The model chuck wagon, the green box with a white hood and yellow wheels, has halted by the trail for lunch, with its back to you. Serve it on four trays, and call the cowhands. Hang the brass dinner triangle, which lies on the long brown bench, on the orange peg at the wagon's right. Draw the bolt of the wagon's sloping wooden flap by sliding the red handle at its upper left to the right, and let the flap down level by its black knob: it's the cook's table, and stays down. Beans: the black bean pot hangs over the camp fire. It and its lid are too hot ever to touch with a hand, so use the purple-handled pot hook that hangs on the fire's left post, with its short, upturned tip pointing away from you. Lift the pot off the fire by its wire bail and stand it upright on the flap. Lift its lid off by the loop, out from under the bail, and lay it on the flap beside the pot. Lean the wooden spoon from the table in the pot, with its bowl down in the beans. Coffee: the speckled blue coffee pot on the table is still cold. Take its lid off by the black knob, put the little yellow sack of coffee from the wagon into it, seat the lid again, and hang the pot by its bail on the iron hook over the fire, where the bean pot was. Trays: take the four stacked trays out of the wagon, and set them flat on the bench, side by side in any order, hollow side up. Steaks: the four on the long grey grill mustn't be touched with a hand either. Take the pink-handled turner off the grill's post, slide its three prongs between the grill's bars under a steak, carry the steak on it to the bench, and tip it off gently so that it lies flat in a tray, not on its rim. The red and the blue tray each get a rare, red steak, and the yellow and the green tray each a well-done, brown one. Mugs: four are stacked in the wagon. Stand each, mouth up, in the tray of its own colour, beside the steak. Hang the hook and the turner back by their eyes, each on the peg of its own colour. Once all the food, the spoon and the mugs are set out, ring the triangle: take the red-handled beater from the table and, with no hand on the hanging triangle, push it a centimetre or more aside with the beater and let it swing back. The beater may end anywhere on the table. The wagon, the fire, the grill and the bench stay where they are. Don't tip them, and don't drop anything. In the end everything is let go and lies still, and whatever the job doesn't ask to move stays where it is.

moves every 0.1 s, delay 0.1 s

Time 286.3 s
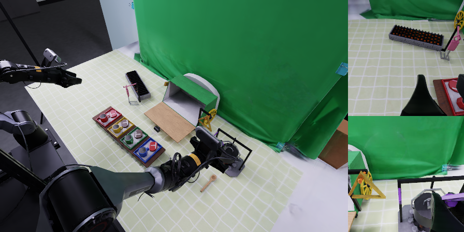C548 R540630340574529560563499423012 L394620417559556558570499429044

R514497511
R509498508
R505499505
R500491500
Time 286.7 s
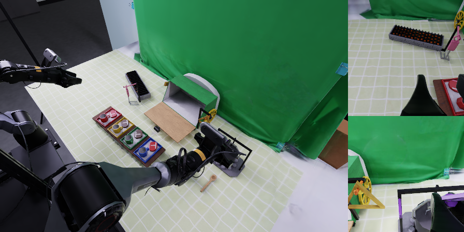C548 R543630343574529561564499423012 L394620417559556558570499429044

R498483498
R498476497
R498471498
R499477498
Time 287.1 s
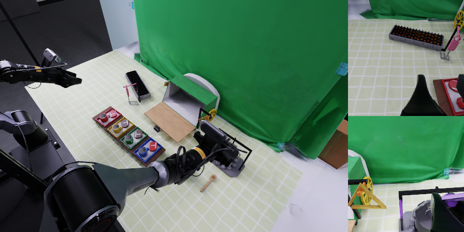C548 R542627343574530561564499423012 L394620417559556558570499429044

R499484498
R497488497
R494488495
R492488494
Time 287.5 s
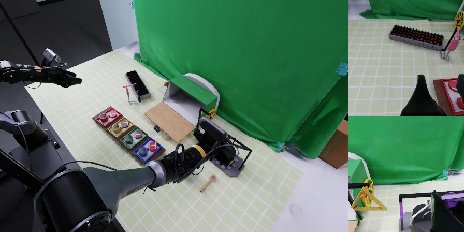C548 R541624342573531560564499423012 L394620417559556558570499429044

R490489493
R485489489
R481488485
R480487484
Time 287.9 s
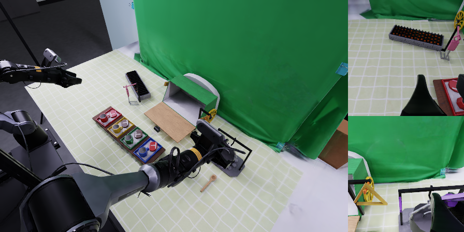C548 R538623339574531560563499423012 L394620417559556558570499429044

R482487486
R484488489
R489490494
R491490495
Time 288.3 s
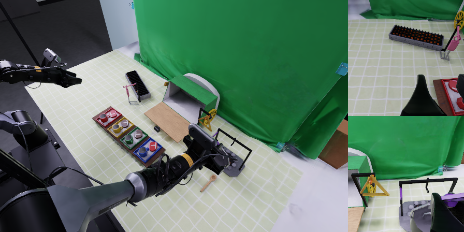C548 R532622334574531560563499423012 L394620417559556558570499429044

R492491495
R492490495
R492491495
R492491495
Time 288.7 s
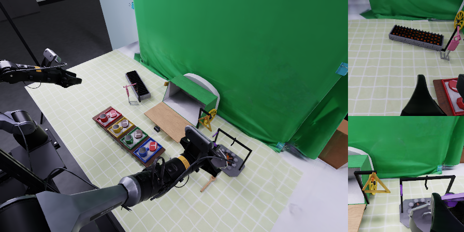C548 R530621332574530560563499423012 L394620417559556558570499429044

R492491495
R494491497
R496492499
R497492500
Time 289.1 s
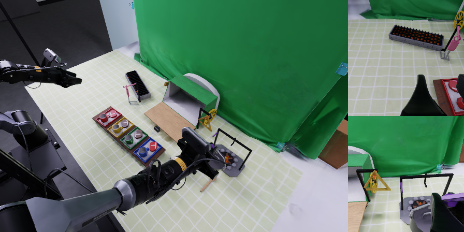C548 R528620331574530560563499423012 L394620417559556558570499429044

R498492500
R498492500
R498492500
R499494500
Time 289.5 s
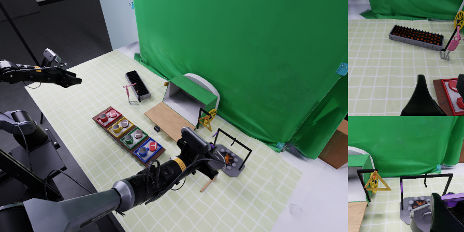C548 R528620331574530560563499423012 L394620417559556558570499429044

R500496501
R500498501
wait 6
R498499505500499499490
R495499509500498499490
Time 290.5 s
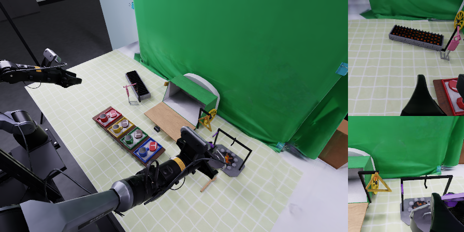C548 R528619331574529561564499423012 L394620417559556558570499429044

R490499515499495499490
R487499520500494500490
R482499527499492500490
R477501532499490500490
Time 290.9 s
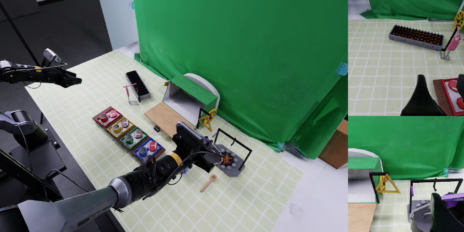C548 R524617336571528565568499426012 L394620417559556558570499429044

R476503535498489500490
R475504535498489500490
R475503536498489500490
R475503536499489500490
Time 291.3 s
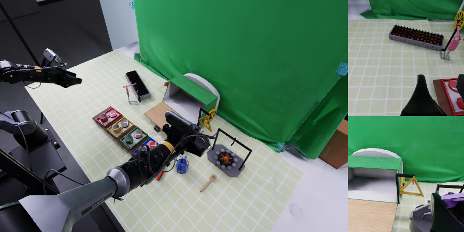C548 R515616348562528573576499436012 L394620417559556558570499429044

R475503536499489500490
R475503535499489501490
R474502536498488500490
R474503536498488500490
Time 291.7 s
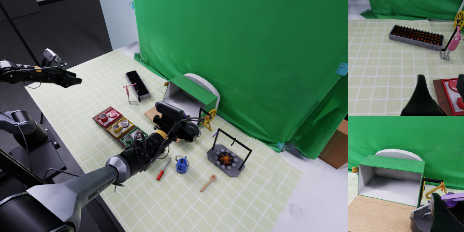C548 R507616360552528581584499446012 L394620417559556558570499429044

R477504532498490500490
R480504528499491500490
R485504522499493501490
R489504517499495501490
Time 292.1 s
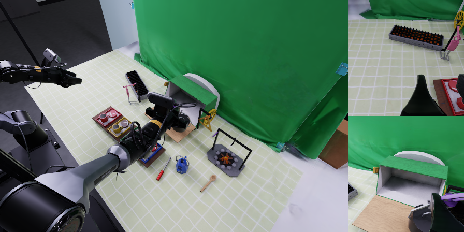C548 R500615370543528586590498456012 L394620417559556558570499429044

R493509510499497500490
R497513505
R500516502
R500517501
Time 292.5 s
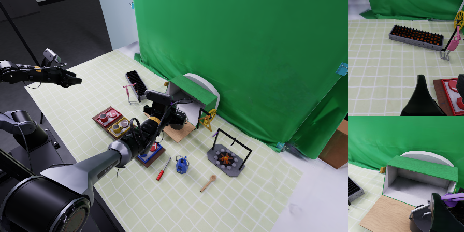C548 R497616373540528587591499459012 L394620417559556558570499429044

R500518500
R500518500
R500518500
R500518500
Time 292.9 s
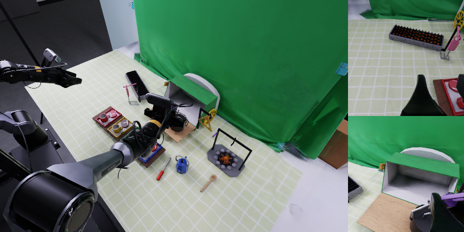C548 R498620373540528587591498459012 L394620417559556558570499429044

R500518500
R499518500
R499517499
R499514499
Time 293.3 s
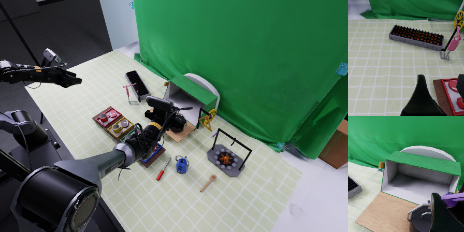C548 R498623374540527588591498459012 L394620417559556558570499429044

R498511495
R497511492
R496510490
R495508488
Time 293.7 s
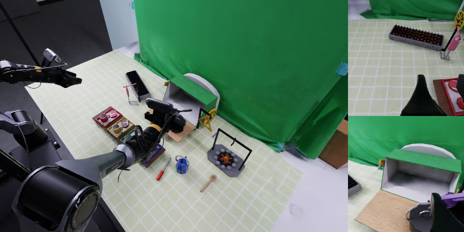C548 R497624373540527588591498459012 L394620417559556558570499429044

R494508485497500501490
R493510483495500502490
R495512490489499504490
R499515497483499506490
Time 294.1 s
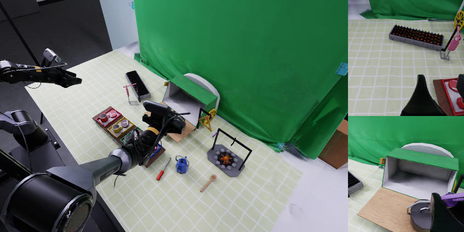C548 R496623369540528587591498459012 L394620417559556558570499429044

R501516503480499507490
R502514504482499506490
R502513504484499506490
R503515504484499506490
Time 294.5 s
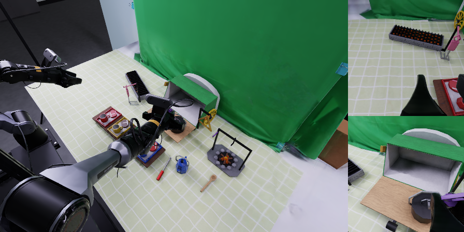C548 R495624371536544582592497461012 L394620417559556558570499429044

R503517504483499507490
R504518503483499507490
R504517500487499506490
R504516497491500503490
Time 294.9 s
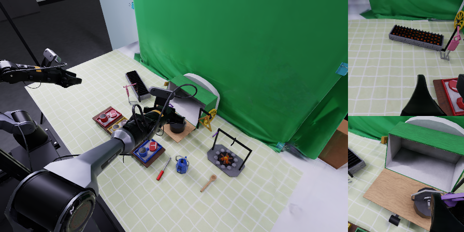C548 R495625374531557576593498463012 L394620417559556558570499429044

R503515496494500502490
R504513497496501502490
R504512497496501501490
R504512497496501501490
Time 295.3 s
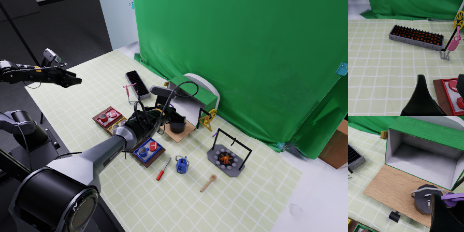C548 R496626374530560574593498464012 L394620417559556558570499429044

R503510497497501501490
R502506498
R501503499
hold
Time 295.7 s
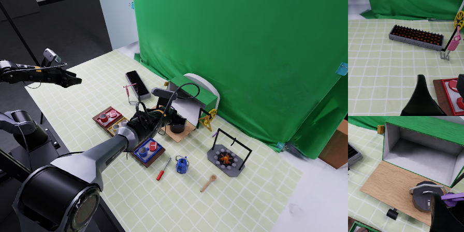C548 R496628373530562572593498463012 L394620417559556558570499429044

hold
hold
hold
R500503501500501501490
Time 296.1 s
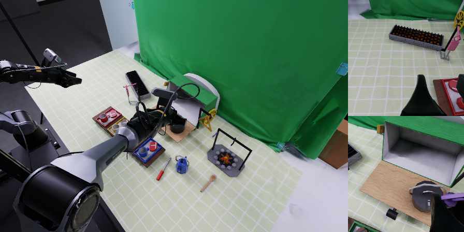C548 R497628373530562572593498463012 L394620417559556558570499429044

R501505503501502502490
R502505505501502502490
R503503507502502501490
R505498510
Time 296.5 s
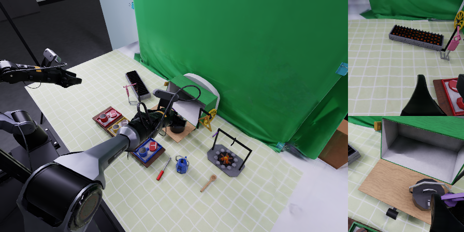C548 R497631373530564571592500461012 L394620417559556558570499429044

R506496512
R505496512
R506496511
R506496510
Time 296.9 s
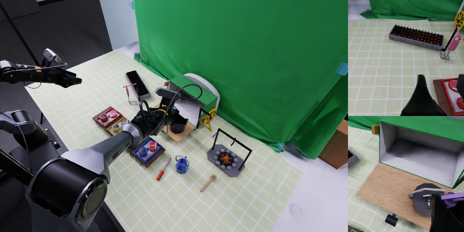C548 R499631376531563571592500460012 L394620417559556558570499429044

R506496510
R504496507
R502496504
R501492502
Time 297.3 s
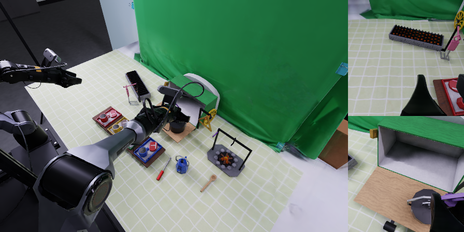C548 R500631379531563572592500460012 L394620417559556558570499429044

R500488502
R500484501
R499482500
R499480499
